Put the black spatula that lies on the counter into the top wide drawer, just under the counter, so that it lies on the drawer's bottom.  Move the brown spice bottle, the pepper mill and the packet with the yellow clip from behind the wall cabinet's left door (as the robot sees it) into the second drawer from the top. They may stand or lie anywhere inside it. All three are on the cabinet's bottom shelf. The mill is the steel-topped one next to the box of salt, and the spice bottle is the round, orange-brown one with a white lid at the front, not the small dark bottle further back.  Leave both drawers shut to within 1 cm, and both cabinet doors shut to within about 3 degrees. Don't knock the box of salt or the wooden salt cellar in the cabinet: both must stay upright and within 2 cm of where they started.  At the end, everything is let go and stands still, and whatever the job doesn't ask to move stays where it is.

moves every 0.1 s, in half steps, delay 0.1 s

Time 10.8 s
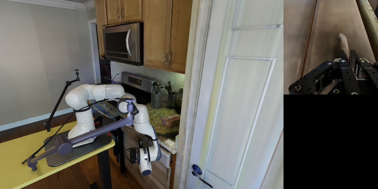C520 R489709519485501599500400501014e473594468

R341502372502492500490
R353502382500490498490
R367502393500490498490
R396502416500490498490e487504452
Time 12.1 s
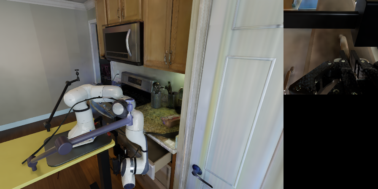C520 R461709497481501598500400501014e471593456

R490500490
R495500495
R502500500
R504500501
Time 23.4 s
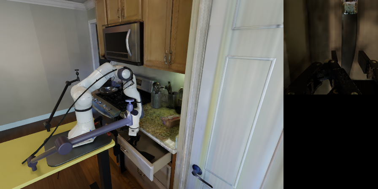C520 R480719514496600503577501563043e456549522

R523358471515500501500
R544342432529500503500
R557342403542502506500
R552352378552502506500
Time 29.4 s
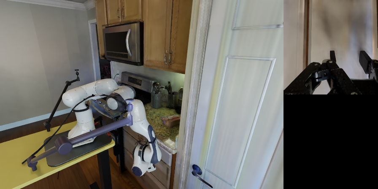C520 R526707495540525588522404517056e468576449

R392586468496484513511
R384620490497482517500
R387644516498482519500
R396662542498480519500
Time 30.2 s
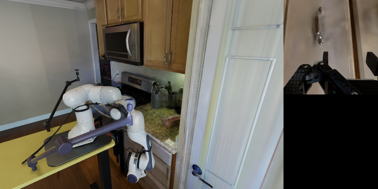C520 R498736506518530594533409523067e469597455

R439642553490484512500
R466604554491490508500
R484574556493494503500
R499550549494498501500
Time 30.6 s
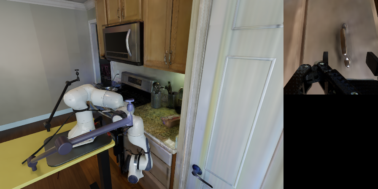C520 R492749516510532594536411527067e469608462

R506538542494500501500
R508532531494502501500
R507532527492504502500
R506532521492506502500
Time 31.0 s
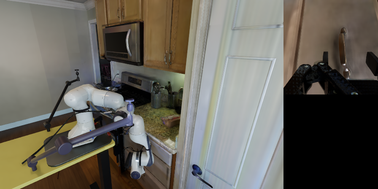C520 R493749526507532595536411528067e469610466

R508532519492506500500
R505532505492506500500
R503532495492506500500
R499532486492508502500
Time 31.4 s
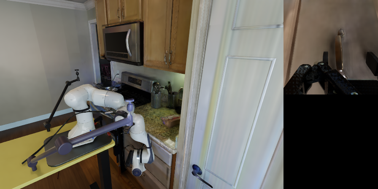C520 R494749530506532594535411528067e469610468

R501532485494508501500
R501532485494508501500
R500528488496506501500
R498522490
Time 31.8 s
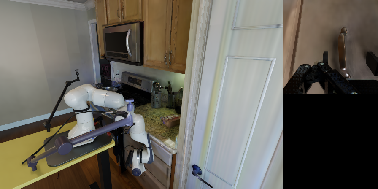C520 R495751530507534594536412530067e469610468

R499514494
R501506496
R503500495
R504496497
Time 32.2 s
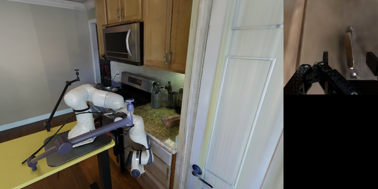C520 R494754529508535593537412530067e468612468

R502496500
R498496502
R496496503
R496496503
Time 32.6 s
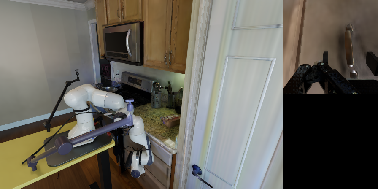C520 R495754528509535593537412529067e468613468

R496498501
R496498501
R496498501
R496498501
R501496504500498498460
R508496509500498498460
R506496509500498498460
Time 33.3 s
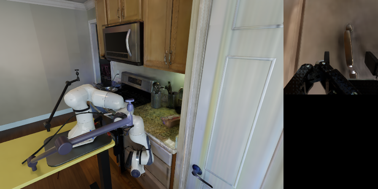C520 R495753529509535593537412529058e468613468

R505498505498498498460
R488498490498498500460
R473500475498498500468
R442500452500494502478
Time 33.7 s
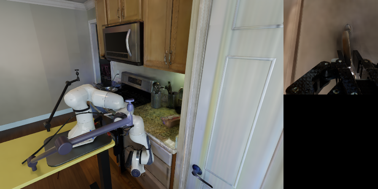C520 R495753530510534594537411528013e468613467

R413502427500488502488
R384502404503482506488
R362502388505478507488
R360502385506478509490
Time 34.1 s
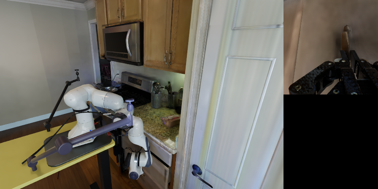C520 R486753522505532595536411528013e467613464

R365502390506478509490
R393502411505482507490
R420502432503486506490
R451502458503490504490
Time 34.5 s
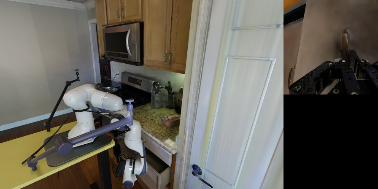C520 R469752509496529595536411529013e466613459

R475502476500494502490
R487502486
R492502489
R492502489
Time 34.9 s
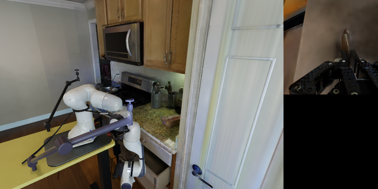C520 R467752508495529596536411529013e465614458

R492502489
R492502489
R492502489
R492502489
R492502491
R495502493
R499502496
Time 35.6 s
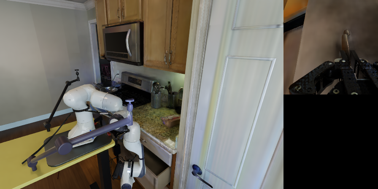C520 R466752507493529595536411529013e465614458

hold
R504502499
R504502501
R504502501
R504502501
R504502501
R504502501
R504502501
R504502501
R504502501500500502524
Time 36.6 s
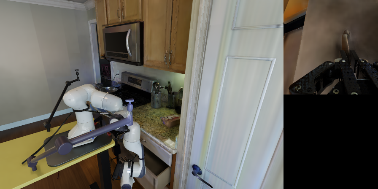C520 R466752506493529595536412530013e465614458

R504502499500500502524
R519494472500500500523
R527480452502500500513
R541448425497504505500
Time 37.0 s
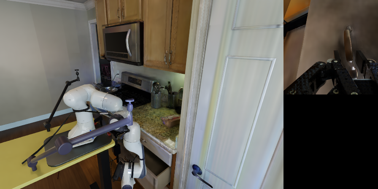C520 R468754503493531595536412531035e465614457

R551420405489508508500e518408454
R557378403474518515500e536336465
R555340416463524521500
R546314434454528527500
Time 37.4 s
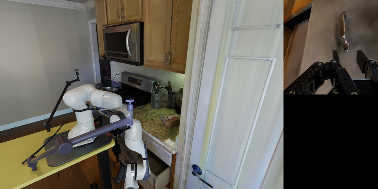C520 R478746485495541591543419539037e468601455

R539300450447532531500
R542320484441530532500
R545346512439528530500
R563392553433524531500
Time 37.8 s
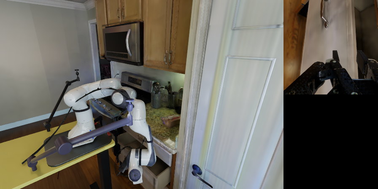C520 R491724474501565576560439552037e472572464

R579432581428522530500
R576476587434520527500
R569506582439518524500
R532548551458514516500
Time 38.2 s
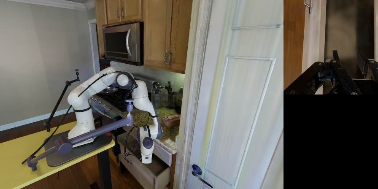C520 R508718486496587549572469562037e471558486

R509580517474510511500
R487602486487506507500
R478614472495504505500
R474592470
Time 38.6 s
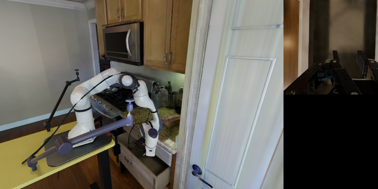C520 R511726490493592539575479563037e471563497

R473566479
R468536482
R464516483
R450504475503502495500
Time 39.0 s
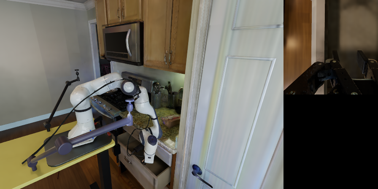C520 R508737485491592537576482562037e474572494

R437498467503500495500
R418498457
R400496446e502472445
R393494443e501472443
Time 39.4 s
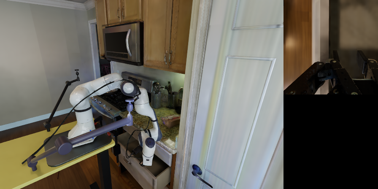C520 R505737480494592539576479561036e474572491

R396492447
R406490457
R419488469
R433488480
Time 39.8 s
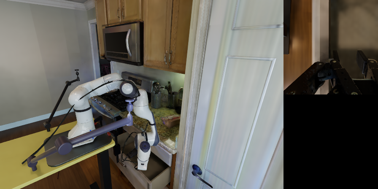C520 R495738472493592539577480561037e475571486

R442488487
R452488495
R457488500
R462488503
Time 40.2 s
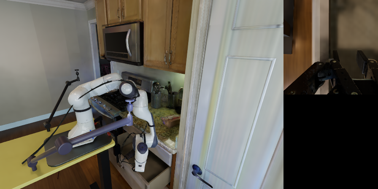C520 R493738470493592539576480561037e475571484

R462488503
R462488503
R462488503
R462488503
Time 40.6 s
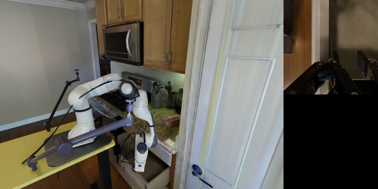C520 R492738470494592538576479561037e474570484

R466490503
R476494501
R488496500
hold
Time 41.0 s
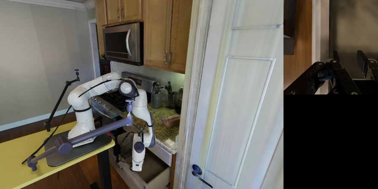C520 R487736470493592539576480562037e474568483

R507500503
R509502504
R511502504
R511502504
R511502502
R511502502
R509502502
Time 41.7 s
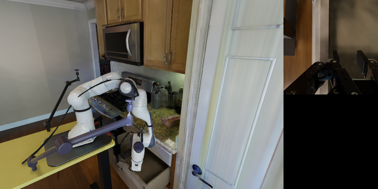C520 R487736470493592539576480562037e474568482

R507502503
R504502501
hold
hold
